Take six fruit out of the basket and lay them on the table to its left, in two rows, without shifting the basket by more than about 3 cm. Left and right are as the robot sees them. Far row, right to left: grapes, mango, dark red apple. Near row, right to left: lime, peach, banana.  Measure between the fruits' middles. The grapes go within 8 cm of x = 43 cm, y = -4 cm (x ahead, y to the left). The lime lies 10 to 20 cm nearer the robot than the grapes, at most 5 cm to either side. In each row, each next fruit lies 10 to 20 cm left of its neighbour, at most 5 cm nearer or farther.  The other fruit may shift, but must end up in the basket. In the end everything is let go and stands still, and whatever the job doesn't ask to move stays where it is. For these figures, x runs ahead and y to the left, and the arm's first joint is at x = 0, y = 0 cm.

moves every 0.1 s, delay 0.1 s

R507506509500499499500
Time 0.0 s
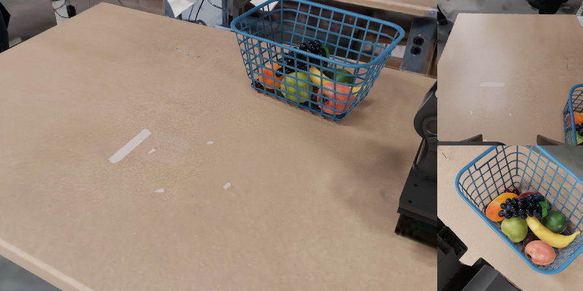C539 R513571431433564537548500588072

R513513518500498497500
R520520527500496494500
R524527531500494490500
R524533529500491487500
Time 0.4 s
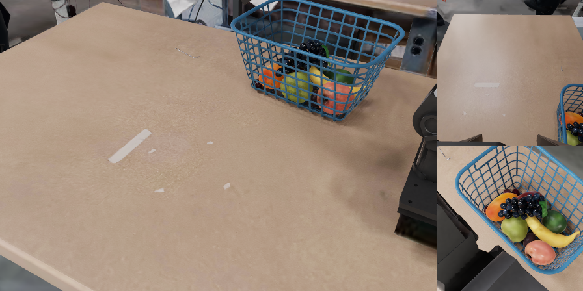C539 R518572439434564539549498587072

R516531517498491489500
R517532516498489488500
R521532517497488486500
R526536524497488484500
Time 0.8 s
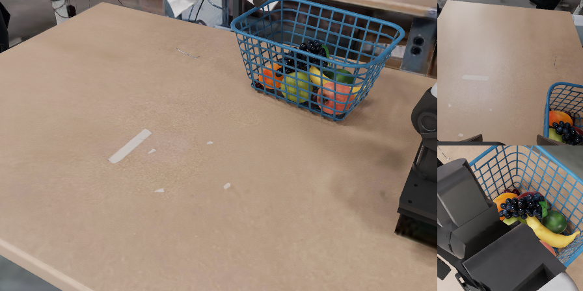C539 R522577446436568537544493590072

R522531518496490486500
R521526518497488487500
R521523519497486487500
R525524526498486486500
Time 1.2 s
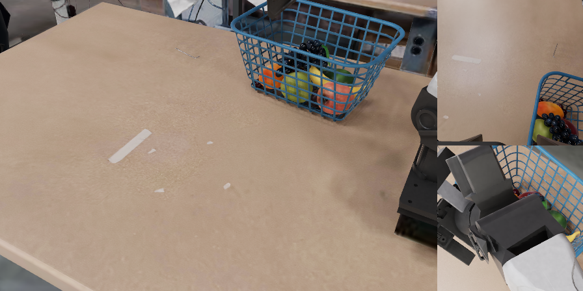C539 R529585456443577530534489593072

R522523519497489487500
R523526517496488487500
R523526517495486486500
R527527525495485486500
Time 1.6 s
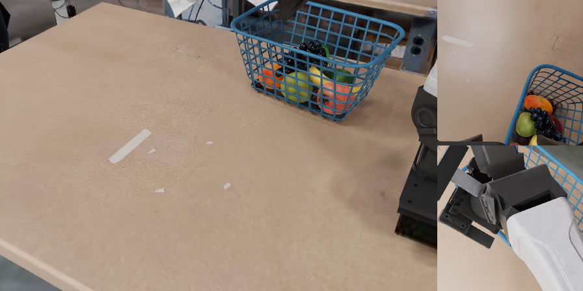C539 R535590465450583525524486596072

R522524517496488488500
R523525515495488488500
R523525515494486487500
R526527524494485486500
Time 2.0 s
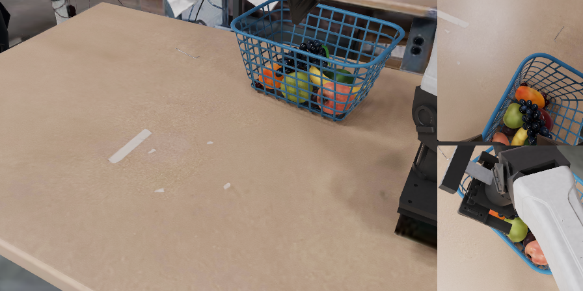C539 R540595472455587520514485598072

R524524518495489489500
R526526515494489488500
R527527515493487487500
R527527521493486487500
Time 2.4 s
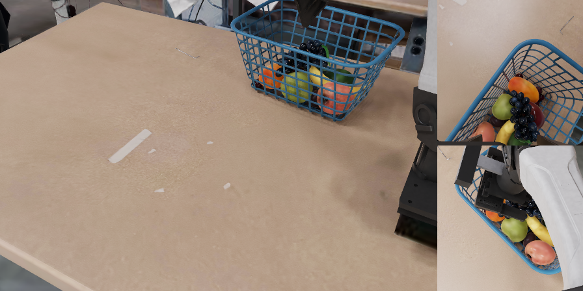C539 R546600480462591514502486599072

R525526517494489488500
R523527509493490489500
R518525504493491491500
R514523504494492492500
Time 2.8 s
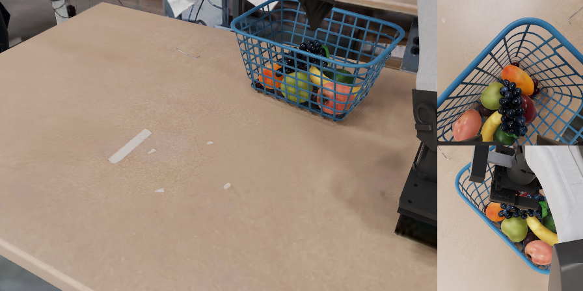C539 R551606488468595508492488599072

R514523504494494493500
R514521502494495494500
R513519502494496495500
R512518501495497495500
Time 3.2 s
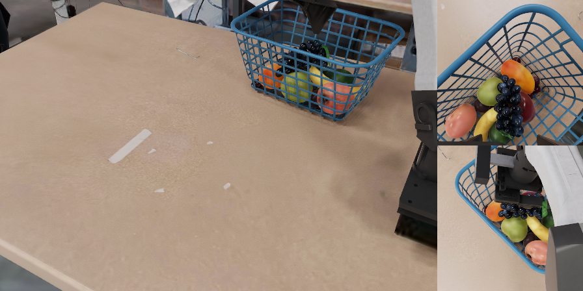C539 R552609491472596505485491598072

R511517501495497495500
R511518500495497495500
R511517501495497495500
R510516499495498496500
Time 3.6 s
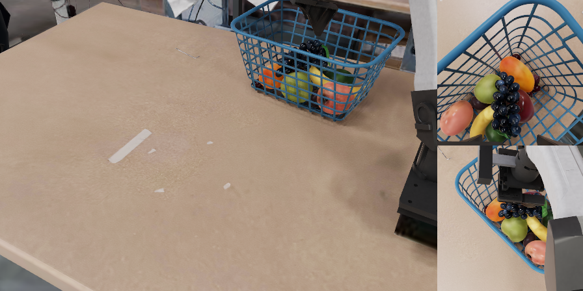C539 R553612493474596504482491598072

R509514497495499496500
R508512495495499497500
R508511495495499497500
R508511495495499497500
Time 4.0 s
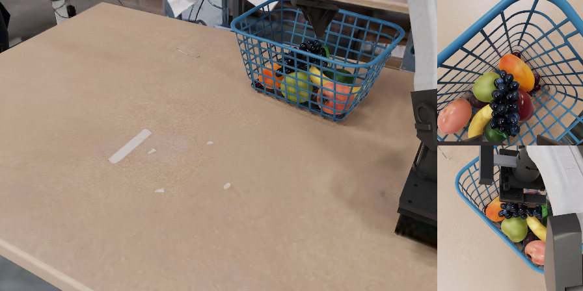C539 R554612493475597503481492598072

R507511495495500497500
R507511496496500498500
R505507496497500498500
R503503498
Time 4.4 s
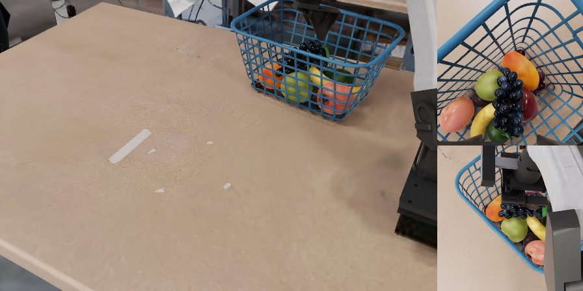C539 R556615492477597500481496598072

hold
hold
hold
hold
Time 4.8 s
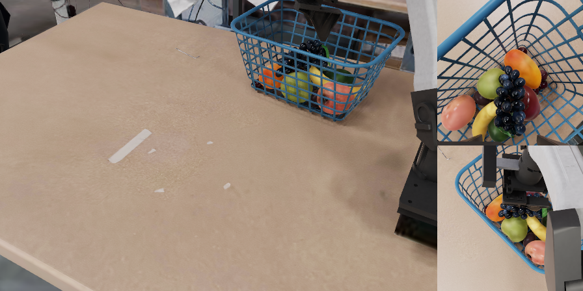C539 R556615492477597499481496598072

R496508500499501500500
R493516500499503500500
R489526500498504500500
R487530500498505501500
R488525500499504501500
R488522500500503501500
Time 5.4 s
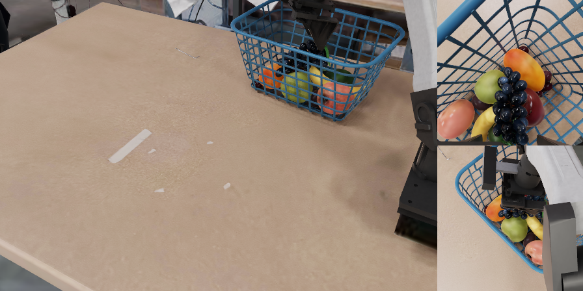C539 R556621492478597497484499599072

R488518501
R489517502
R490514501
R491514500
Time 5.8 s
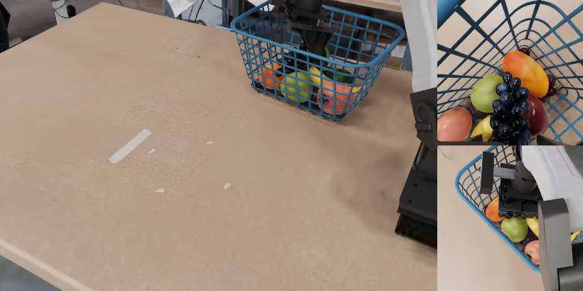C539 R554626492478597497485500599072

R491512500
R491512500
R491512499
R491513499
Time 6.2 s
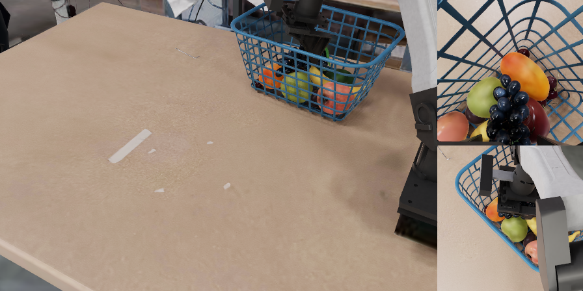C539 R553630492478597498485499599072

R492513498
R492510498
R493507498
R493504499
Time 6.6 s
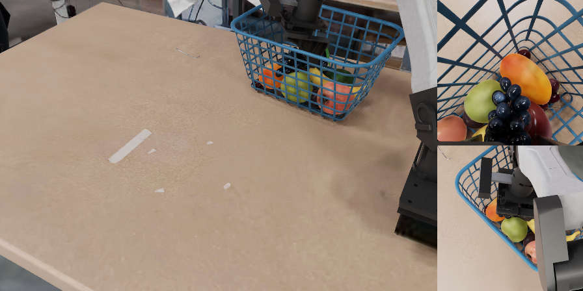C539 R553632492478597498486499599072

R494504499
R494504498
R495504498
R497503498499500500460
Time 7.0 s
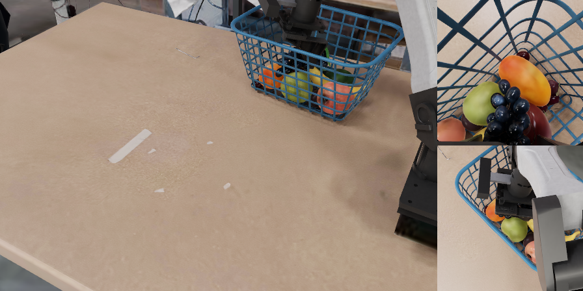C539 R552632492477597498486499599072

R498501499500500500460
R500500500500500500460
R500499502501500501460
R500499502501500501460
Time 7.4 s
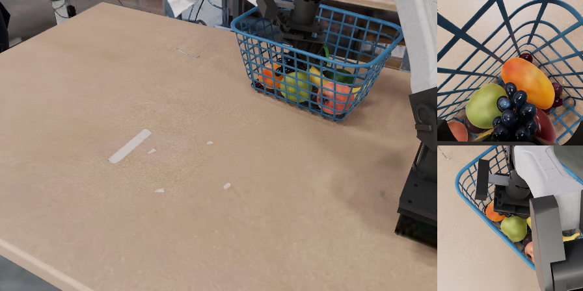C539 R551633491478597497486500599051

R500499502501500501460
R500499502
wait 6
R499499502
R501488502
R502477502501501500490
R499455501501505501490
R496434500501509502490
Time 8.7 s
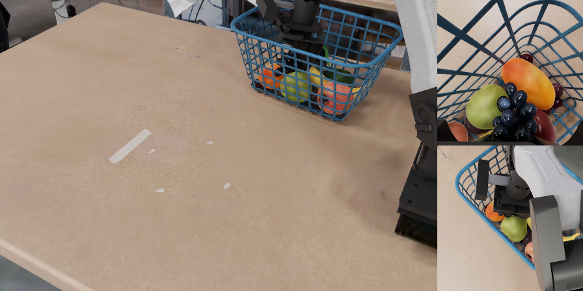C539 R551632491477597497486500599051

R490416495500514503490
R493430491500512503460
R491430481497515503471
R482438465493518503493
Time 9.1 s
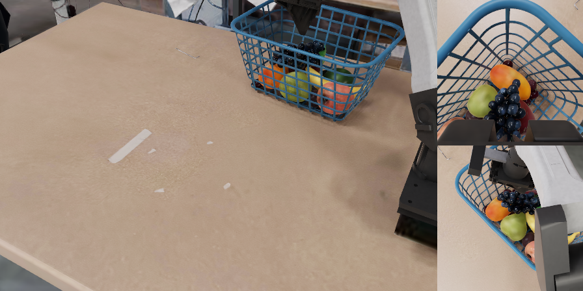C539 R548613495472596505498494600000

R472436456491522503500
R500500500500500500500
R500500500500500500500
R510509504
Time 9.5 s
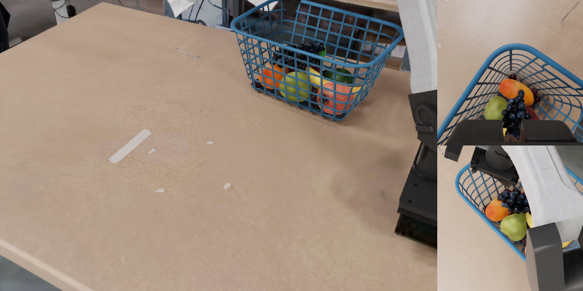C539 R540604491470595506506496600000

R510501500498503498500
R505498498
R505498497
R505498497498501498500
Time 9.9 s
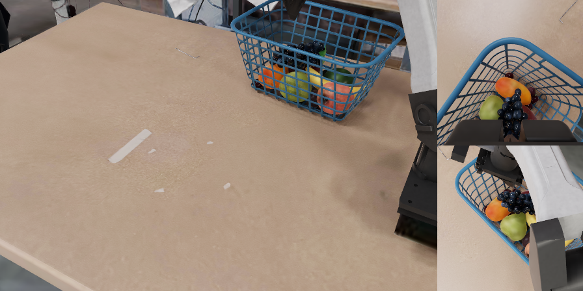C539 R542606492469595507506495600000

R513502498499501494540
R519505499499500492540
R519505499499500492540
R521507499498500491540
R521509498498500490528
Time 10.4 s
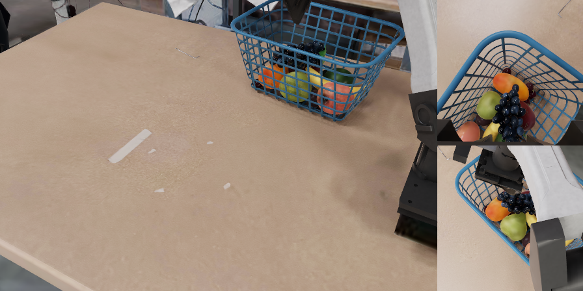C539 R544606493474596509506493600056

R521510497497500490517
R519511496497500491500
R519511495497499491500
R519511495497499491500
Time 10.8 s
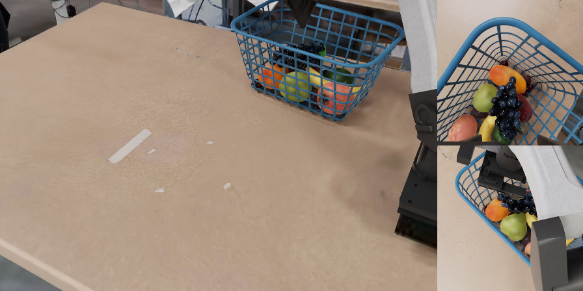C539 R547607494479597510506491599074

R518510496497499492500
R515508497497500493500
R512507497497500495500
R510507496497500496500
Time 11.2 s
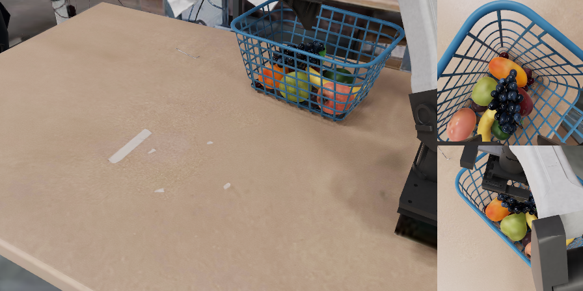C539 R550609494484598510505491599074

R509506496497500497500
R508505496497500497500
R508505496497500497500
R507505496497500497500
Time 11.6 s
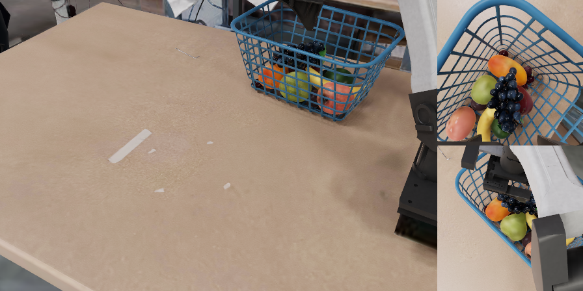C539 R551609494485598510505491599074

R504504496497499498500
R502503496
R501501498
hold
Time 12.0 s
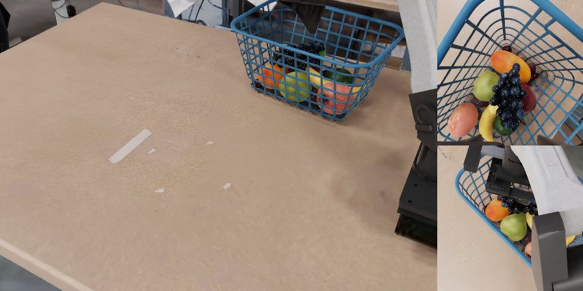C539 R553610493487599507504494600074

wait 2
R497506502
R495513503500501500500
R491524505499502499500
R488532507
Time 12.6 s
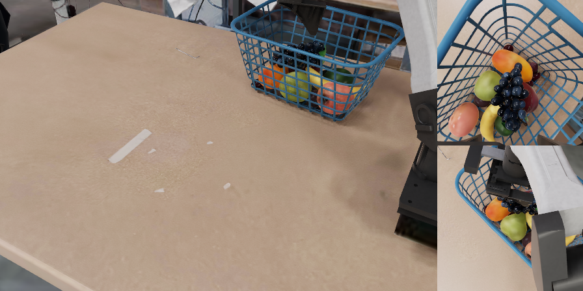C539 R553613493488599505504495600074

R487536508500502500500
R488533507
R487522507
R487516508504501501500
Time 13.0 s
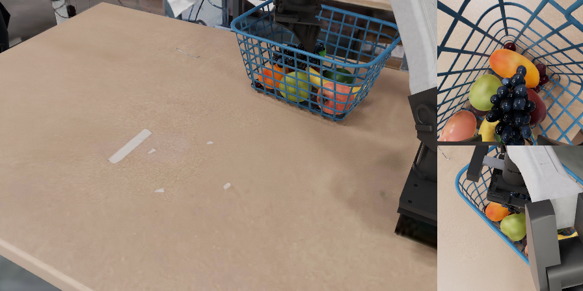C539 R553623493490599501506499600074

R487514509504500501500
R488514508503500501500
R490512505
R491511503
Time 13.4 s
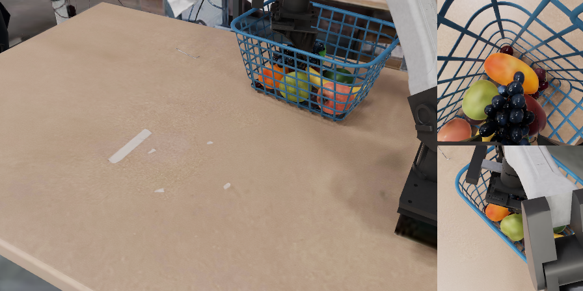C539 R551627495490599503506498600074

R491509503
R490510503503501501500
R490510503
R490510503
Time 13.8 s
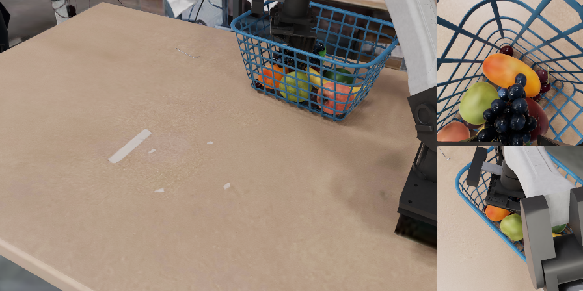C539 R551630494490599503506498600074

R490509504
R491506505
R491505504
R492503503
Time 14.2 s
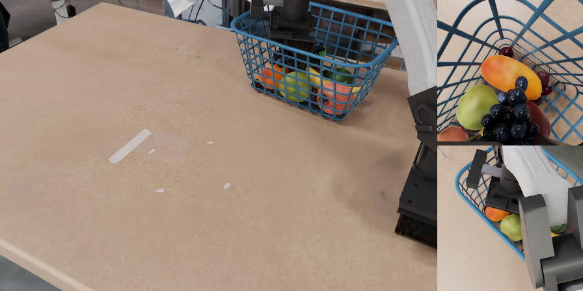C539 R551632495490599503506498600074

R492502503
R492502503
R492502503
R493502503502500501460
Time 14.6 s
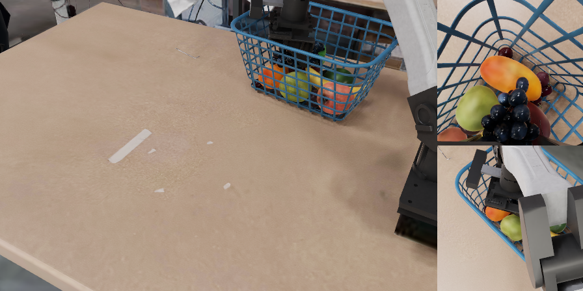C539 R550632495489599504506497600074

R495502501501500501460
R498501501500500501460
R499501500500500500460
R499501500500500500460
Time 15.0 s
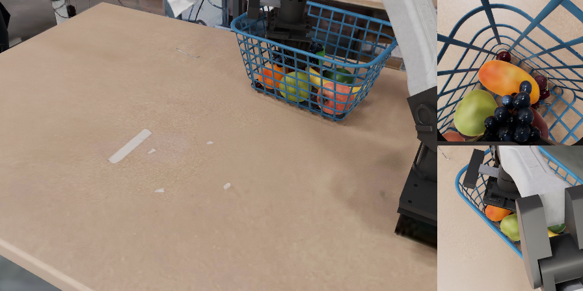C539 R549632495489599505506496600063

R499501500500500500460
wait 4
R500490499
R501479499500500501490
R500457497500501502490
R499436495500503503490
R492419489501504505490
R486410481503505506490
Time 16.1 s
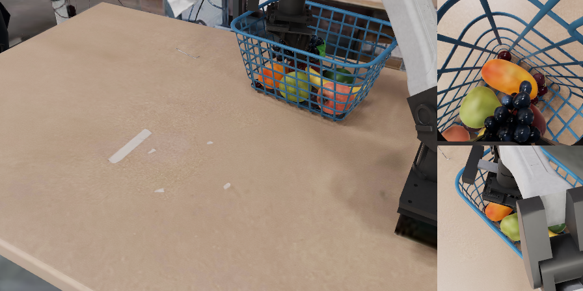C539 R548624496489599505508496600062

R490427479502504504490
R482430468502504504490
R476434462502505503490
R473442457502505502490
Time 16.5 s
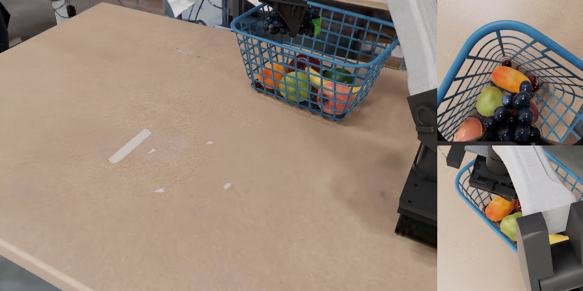C539 R543610491486599507511495599062

R472446458503504502490
R475450461504504502490
R488459472504505502490
R490468473504505501490
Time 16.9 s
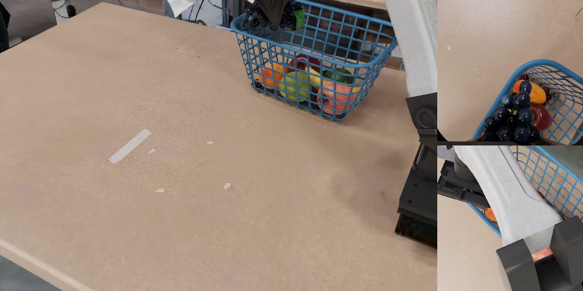C539 R529599478484599507511495599062

R487474471504505500490
R482478466503504499490
R484479473504503500490
R483485473504502501490
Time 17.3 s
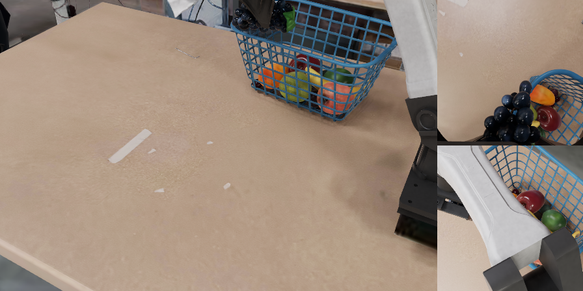C539 R522598469487599507512494599062

R485491475504503501490
R483495475505503501490
R486491483505503502490
R483496483505502504490
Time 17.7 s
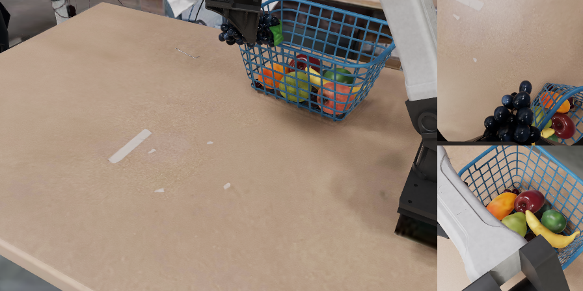C539 R517603460491599506511495599062

R483501485505501504490
R483509484505501503490
R487503490505501503490
R484506491505501505490
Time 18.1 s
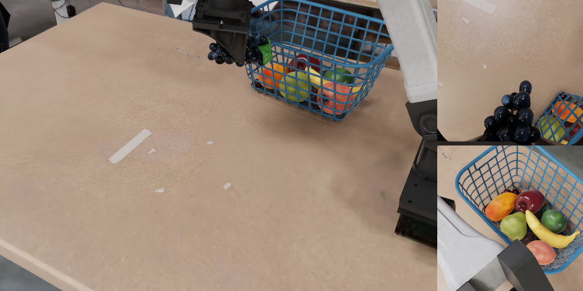C539 R512609454491599506510495599062

R484512494505501505490
R485520493504500504490
R487513495504500504490
R485517496504500504490
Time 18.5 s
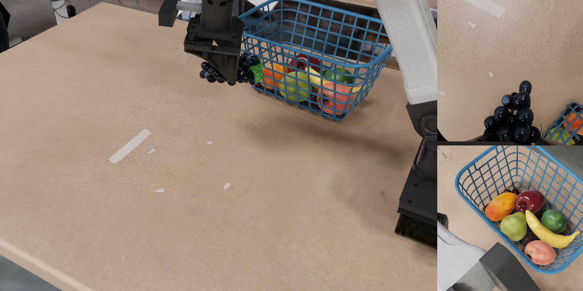C539 R508617449490599507508494599062

R486524497503500504490
R487533496502499502490
R490527497
R489528498
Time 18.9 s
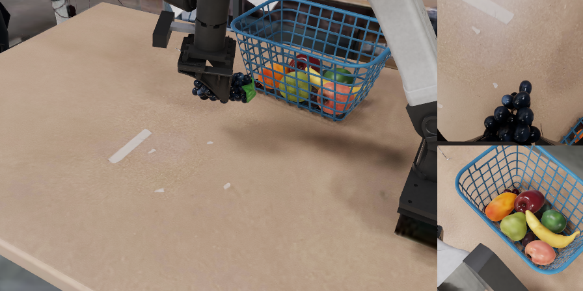C539 R505629446489599507506493600062

R488525499502500503490
R489525499503500504490
R492519500502500503490
R493515501
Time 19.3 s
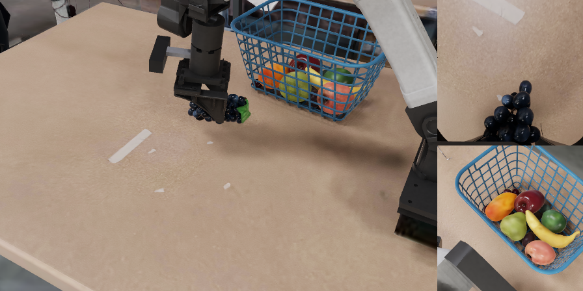C539 R503639444488599507505493600062

R492511503502500503490
R493510503502500503490
R496509501
R497508500
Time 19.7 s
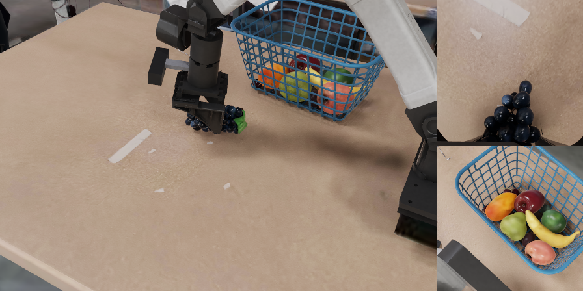C539 R501643444486599508505492600062

R498503501
R498502501
R499502501
R499504501
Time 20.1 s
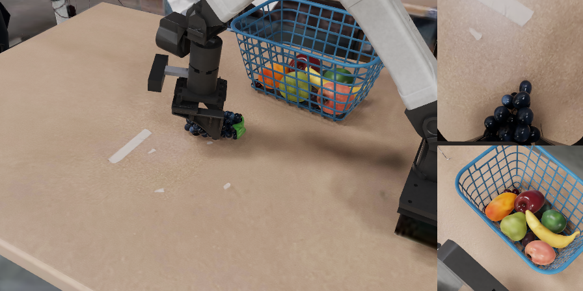C539 R500646444486599509505492600062

R500505501
R500503501
hold
hold
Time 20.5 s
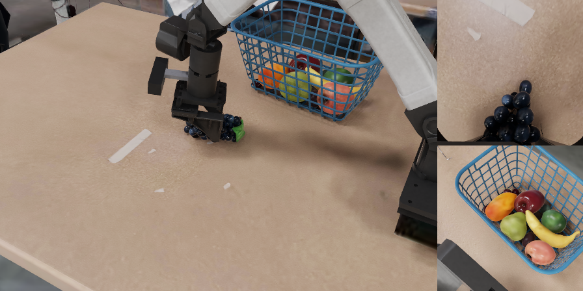C539 R500647444486599509505492600062

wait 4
R500500501500500500514
R500500501500500500512
R500500501500500500511
hold
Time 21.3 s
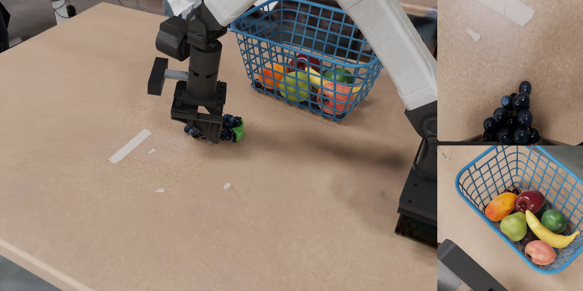C539 R500648444485599509505492600073

R502497500
R502497499
R502497499
R502497499
R502497500
R502497499
R502497500
